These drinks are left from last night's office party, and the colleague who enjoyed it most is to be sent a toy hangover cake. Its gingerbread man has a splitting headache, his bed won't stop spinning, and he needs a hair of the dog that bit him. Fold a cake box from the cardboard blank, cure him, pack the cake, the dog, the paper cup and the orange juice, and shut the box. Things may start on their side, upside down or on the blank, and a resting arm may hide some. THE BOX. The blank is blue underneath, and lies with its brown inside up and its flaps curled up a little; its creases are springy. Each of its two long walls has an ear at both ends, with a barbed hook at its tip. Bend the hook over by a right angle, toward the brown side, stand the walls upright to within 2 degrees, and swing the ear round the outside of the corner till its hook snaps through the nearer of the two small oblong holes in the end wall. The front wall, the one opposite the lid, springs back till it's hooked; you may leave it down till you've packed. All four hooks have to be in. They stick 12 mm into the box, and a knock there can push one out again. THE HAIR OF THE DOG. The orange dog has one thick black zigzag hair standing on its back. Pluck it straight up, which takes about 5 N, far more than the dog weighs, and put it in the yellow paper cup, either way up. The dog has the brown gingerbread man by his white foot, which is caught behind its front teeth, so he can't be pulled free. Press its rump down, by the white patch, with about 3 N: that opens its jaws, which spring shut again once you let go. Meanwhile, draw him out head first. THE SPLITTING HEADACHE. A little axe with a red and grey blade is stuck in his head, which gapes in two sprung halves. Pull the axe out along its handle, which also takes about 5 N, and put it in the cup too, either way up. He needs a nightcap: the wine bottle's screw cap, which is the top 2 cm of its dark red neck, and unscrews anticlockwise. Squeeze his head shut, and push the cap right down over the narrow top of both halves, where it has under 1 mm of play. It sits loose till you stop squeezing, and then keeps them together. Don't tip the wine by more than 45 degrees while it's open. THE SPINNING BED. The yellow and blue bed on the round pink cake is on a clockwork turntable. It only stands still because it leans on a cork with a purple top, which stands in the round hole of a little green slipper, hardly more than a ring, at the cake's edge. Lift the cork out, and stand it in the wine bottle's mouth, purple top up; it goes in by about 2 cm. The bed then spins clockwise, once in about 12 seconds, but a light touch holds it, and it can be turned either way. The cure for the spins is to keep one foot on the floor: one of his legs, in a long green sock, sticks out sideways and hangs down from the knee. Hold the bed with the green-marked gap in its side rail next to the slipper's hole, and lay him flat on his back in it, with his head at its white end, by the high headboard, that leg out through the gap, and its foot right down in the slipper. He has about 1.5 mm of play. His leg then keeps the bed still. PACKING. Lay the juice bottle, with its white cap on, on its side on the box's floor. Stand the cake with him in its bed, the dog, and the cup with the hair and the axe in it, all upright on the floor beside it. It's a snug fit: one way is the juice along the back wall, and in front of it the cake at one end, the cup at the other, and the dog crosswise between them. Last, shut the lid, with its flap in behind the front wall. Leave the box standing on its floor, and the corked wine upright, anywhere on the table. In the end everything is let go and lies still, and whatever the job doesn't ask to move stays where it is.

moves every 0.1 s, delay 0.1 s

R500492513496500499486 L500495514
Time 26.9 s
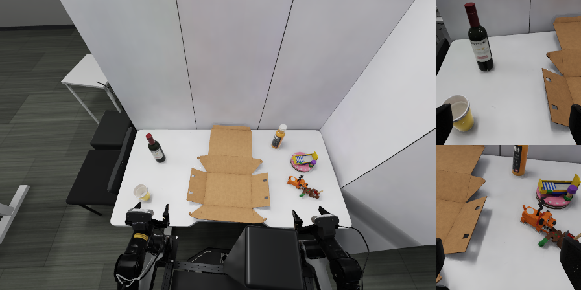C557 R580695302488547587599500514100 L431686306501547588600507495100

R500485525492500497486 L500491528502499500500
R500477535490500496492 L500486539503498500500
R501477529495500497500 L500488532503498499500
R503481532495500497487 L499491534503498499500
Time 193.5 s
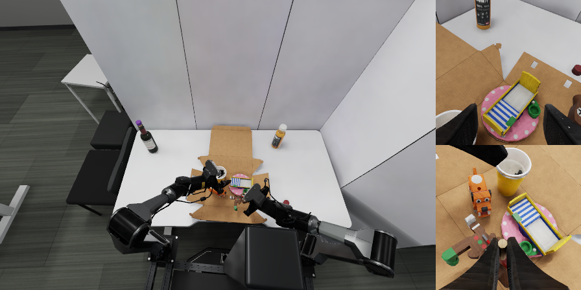C557 R523710323451568555567489574006 L503706342577552537550489414056

R501496504 L511502451506526503500
R501498503 L507501463504519502500
R501499502 L511504471503515502500
L514506477503512501500
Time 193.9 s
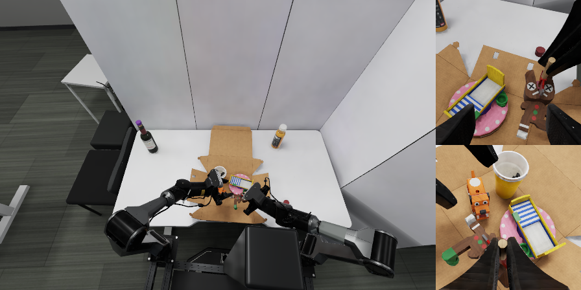C557 R523709324451567556567489573006 L506707329582553521528494404060

L515507480503512501500
L511507486501508501500
L510506492500505500500
L511505496
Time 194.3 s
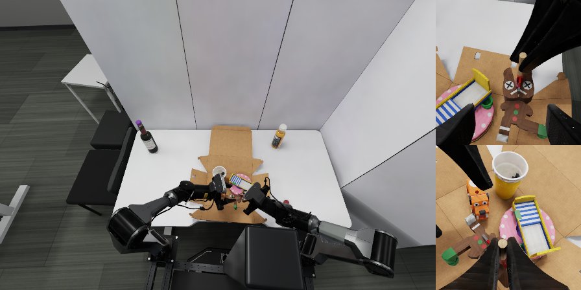C557 R523709324451567556568489573006 L509709324583554513518496402060

L511504498
L511502500
L511501502
L510502503
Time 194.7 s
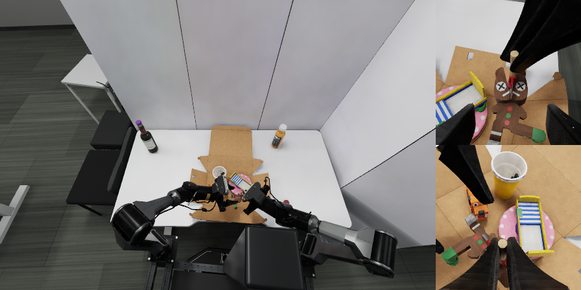C557 R523709325451567556568488573006 L512711323584554511516495401060

L510503503
L507501503
L505500502
L503498502
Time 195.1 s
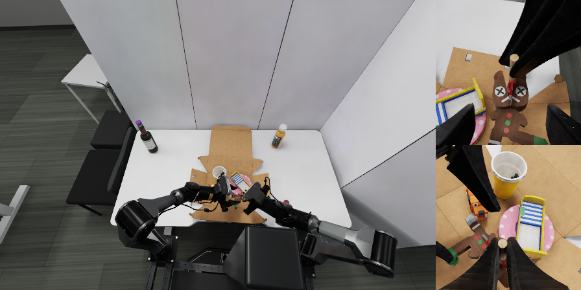C557 R523709325451567556568488573006 L514713323584554511516495401060

L502498502
L502498502
L502499501
L502499501
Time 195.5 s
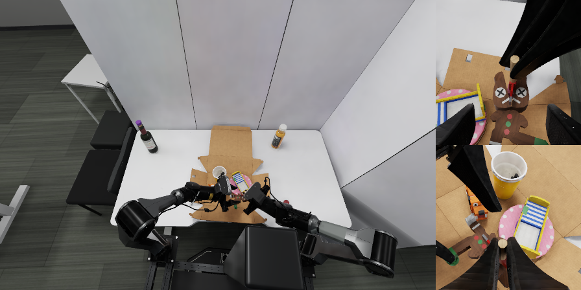C557 R523709325451567556568488573006 L514713323584554511516495401060

L502499501
L502499501
L502499501
L502499501
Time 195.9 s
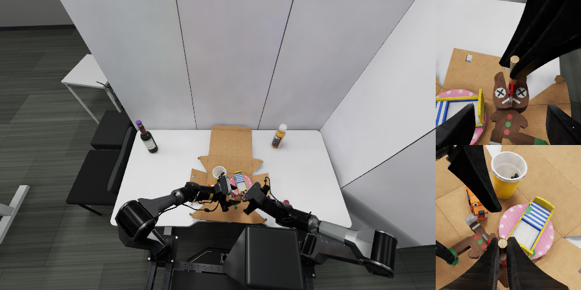C557 R523709325451567556568488573006 L515713323584554511516495401060

L501499501
L501499501
hold
hold
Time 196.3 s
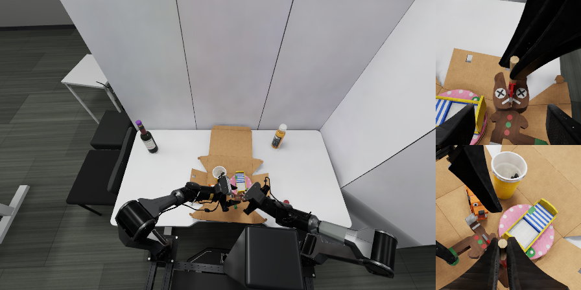C557 R523709325451567556568488573006 L515713323584554511516496401060

hold
hold
hold
hold
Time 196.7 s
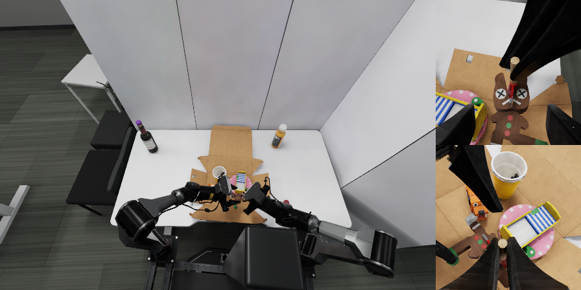C557 R523709325451567556568488573006 L515712323584554511516496401060

hold
hold
hold
hold
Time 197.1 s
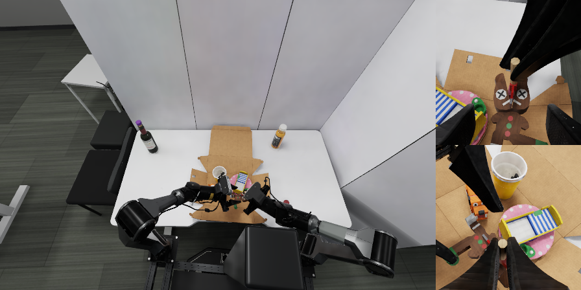C557 R523709325451567556568488573006 L515712323584554511516496401060

hold
hold
hold
hold
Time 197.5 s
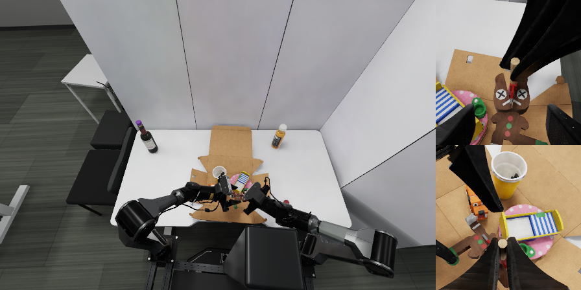C557 R523709325451567556568488573006 L515712323584554511516496401060

hold
hold
hold
hold
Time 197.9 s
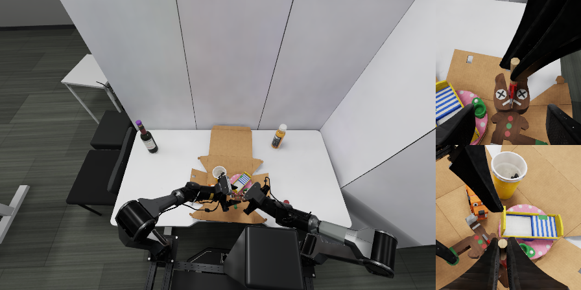C557 R523709325451567556568488573006 L515712323584554511516496401060

hold
hold
hold
hold
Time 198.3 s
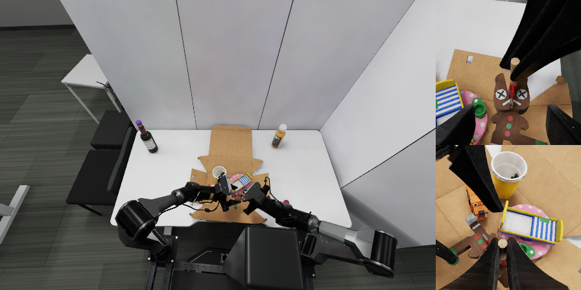C557 R523709325451567556568488573006 L515712323584554511516496401060

hold
hold
hold
hold
